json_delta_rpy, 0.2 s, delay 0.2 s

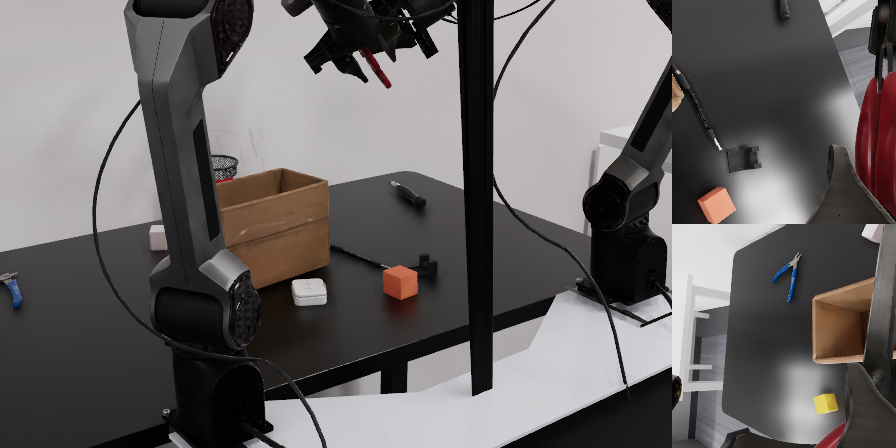R 283 -89 330, 43 72 -54, 10 -63 -77, 15. L 223 -62 316, 37 -66 -65, -34 -75 57, 39. Camera -781 664 531, 79 -52 -33, -55 -83 0

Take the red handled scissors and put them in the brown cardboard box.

{"right": {"position": {"x": 0.2, "y": 0.0, "z": -0.3}, "grip": 0.00}, "left": {"position": {"x": 0.1, "y": 0.4, "z": 0.3}, "rotation": {"roll": 0.2, "pitch": 0.0, "yaw": 0.0}, "grip": 0.22}}
